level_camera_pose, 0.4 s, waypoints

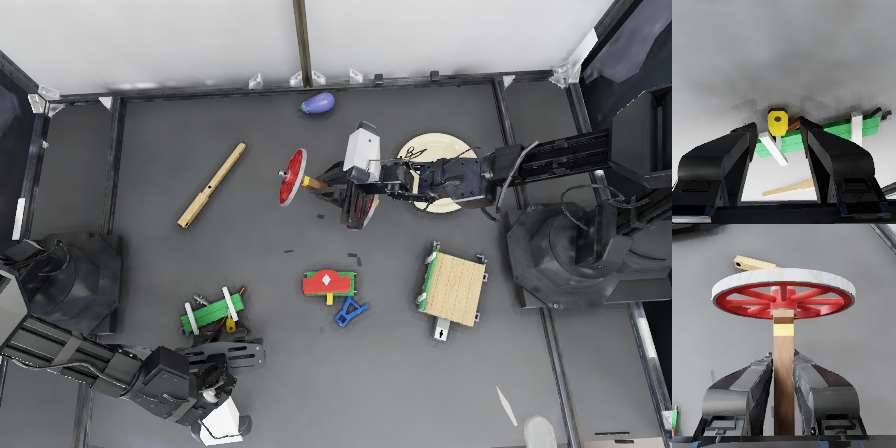R -37 684 290, -86 48 18, 20 0 98, 14. L -199 787 48, -6 87 50, -99 0 -12, 34. Camera 810, -1 95 31, 100 1 0
R491671323414548518520500598014 L450697262494587550401500488034

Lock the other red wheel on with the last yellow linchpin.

R491671323414547518520500598000 L450700264493586550401500487035
